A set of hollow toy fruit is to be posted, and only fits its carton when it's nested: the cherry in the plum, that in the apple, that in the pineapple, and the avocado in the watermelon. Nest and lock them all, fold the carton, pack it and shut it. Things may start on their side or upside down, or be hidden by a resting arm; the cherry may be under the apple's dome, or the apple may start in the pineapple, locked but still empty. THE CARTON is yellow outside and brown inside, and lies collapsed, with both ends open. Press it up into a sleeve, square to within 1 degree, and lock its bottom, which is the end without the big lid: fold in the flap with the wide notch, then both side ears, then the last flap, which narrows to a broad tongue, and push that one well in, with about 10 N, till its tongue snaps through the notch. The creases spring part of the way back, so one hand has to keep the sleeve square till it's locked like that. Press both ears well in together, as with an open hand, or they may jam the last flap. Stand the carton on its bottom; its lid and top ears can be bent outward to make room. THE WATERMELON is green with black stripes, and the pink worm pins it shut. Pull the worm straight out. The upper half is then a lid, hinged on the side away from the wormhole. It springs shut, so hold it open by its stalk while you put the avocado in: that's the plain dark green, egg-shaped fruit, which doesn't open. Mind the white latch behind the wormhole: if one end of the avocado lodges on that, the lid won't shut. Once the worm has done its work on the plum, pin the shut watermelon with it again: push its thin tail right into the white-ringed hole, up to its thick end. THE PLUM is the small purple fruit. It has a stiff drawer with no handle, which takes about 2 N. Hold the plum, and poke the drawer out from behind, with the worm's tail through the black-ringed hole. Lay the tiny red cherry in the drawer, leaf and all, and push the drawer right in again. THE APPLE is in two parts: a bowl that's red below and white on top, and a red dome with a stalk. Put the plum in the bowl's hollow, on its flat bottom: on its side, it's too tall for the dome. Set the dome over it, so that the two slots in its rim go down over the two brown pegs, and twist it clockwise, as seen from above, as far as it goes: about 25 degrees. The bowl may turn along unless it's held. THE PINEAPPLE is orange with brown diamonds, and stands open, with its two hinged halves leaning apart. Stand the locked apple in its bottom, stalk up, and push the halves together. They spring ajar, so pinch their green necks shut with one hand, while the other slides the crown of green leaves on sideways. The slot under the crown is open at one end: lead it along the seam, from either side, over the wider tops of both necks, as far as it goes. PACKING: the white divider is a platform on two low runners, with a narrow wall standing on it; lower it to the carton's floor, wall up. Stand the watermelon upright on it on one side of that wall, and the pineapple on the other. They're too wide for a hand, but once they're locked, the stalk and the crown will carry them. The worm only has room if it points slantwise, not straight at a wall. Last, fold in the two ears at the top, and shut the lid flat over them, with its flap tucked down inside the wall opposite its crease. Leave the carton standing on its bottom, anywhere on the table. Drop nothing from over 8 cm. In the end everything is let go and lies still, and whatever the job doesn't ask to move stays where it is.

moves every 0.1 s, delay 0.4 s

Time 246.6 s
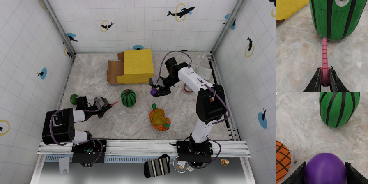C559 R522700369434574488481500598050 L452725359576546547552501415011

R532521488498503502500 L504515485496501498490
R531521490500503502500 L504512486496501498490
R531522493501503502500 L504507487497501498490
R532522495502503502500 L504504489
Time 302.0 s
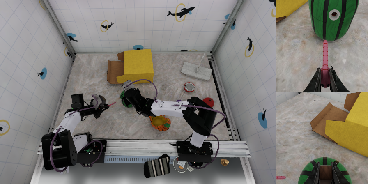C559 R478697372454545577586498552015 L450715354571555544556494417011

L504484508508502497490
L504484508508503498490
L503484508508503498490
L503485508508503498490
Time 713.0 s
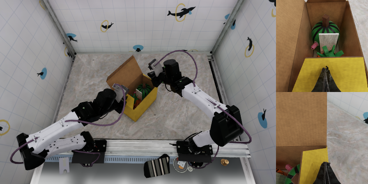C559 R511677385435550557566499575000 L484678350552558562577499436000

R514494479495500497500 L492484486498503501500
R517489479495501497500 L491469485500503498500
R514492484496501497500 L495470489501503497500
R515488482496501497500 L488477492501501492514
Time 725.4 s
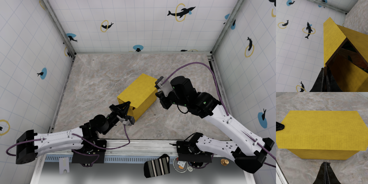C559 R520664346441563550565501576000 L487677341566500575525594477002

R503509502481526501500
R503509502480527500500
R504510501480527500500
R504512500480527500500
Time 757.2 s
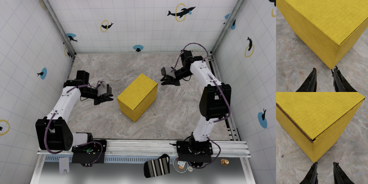C559 R532690380422563498490490599021 L461691355577563511511504401022

R496499490490501505500 L507497494497502494500
R497497492493501503500 L505498495498501495500
R499498495496500502500 L503498496499501497500
R500499497 L502498498
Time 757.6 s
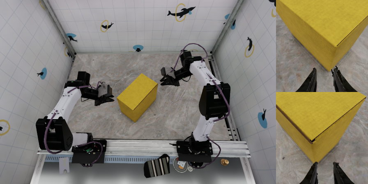C559 R531691380421561496490494599021 L463692354578561509510502401022

hold
hold
hold
R501501502
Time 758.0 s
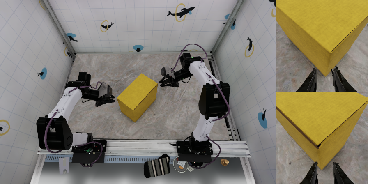C559 R530691377418557492491501600021 L464691353581558507509499400022

R501501502
hold
hold
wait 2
R496499500 L503500500
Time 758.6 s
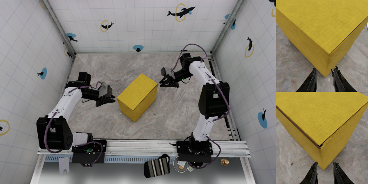C559 R530691377418557491491502600021 L464691353582557506509498400022

R492499500501501499500 L507499500500498501500
R493499500 L506499501
R492500499 L504500502
R493499499 L503503503
R494497499503502499500 L502504502
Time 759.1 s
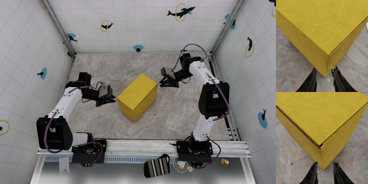C559 R530691377418557491491502600021 L465691352582557505508498400022

R493495500504501500500 L503504503
R493493501504501500500 L503504504502498502500
R493491500505501500500 L504504502502499502500
R492491499505501500500 L503505501502500502500
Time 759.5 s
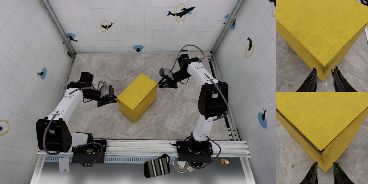C559 R528692376418557490491504599021 L468690352582557505508496400022

R494491499505501500500 L501505501502500502500
R496490500505501500500 L501504501
R498489501505501500500 L500504500
R498490501505501500500 L500504500
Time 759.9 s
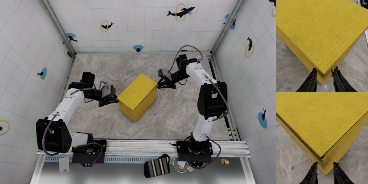C559 R526693376419557489491505599021 L469690352582556505508496400022

R498490501506501500500 L500504500
R498490501506501500500 L500504500
R498490501505500500500 L500504500
R498493502504500500500 L499503500
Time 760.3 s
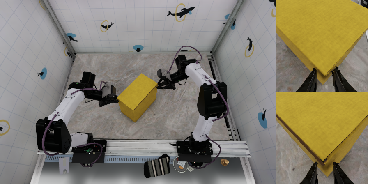C559 R525693375419557489491506599021 L469690352582557505508497400022

R498497502 L499503500
R499498501 L499503500
R499498501
hold
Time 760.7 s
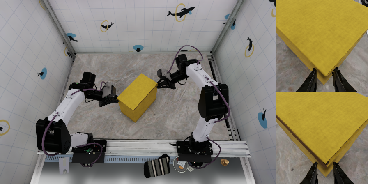C559 R525692375419558492491502600021 L470690352582557505508498400022

hold
hold
hold
hold
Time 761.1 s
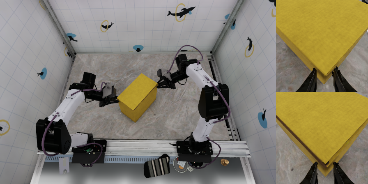C559 R525691375419558492492502600021 L470691352582558506508498400022

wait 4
R498499500 L501499501
R497499499 L502499501
R497499499 L502499501
R498499499 L502499501
R498499499 L502499501
R498499499 L502499501
R498499499 L502499501
R498499499 L502499501
R498499499 L502499501
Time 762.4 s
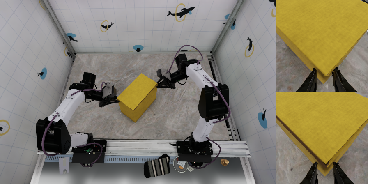C559 R525691375419558492491501600021 L470691352581558506509497400022

R498499499 L502499501
R498499499
R498499499
R498499499
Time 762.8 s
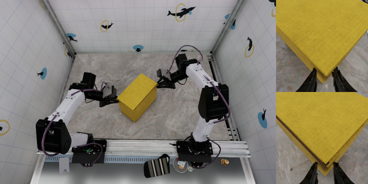C559 R525691375419559492492501600021 L470691352581558506509497400022

R498499499
R498499499
R497499498 L503499501
R496499498 L504499502
R496500498 L504499502
R497500497 L504499502
R497500497 L504499502
R497500496 L503499502
R497500496 L503499502
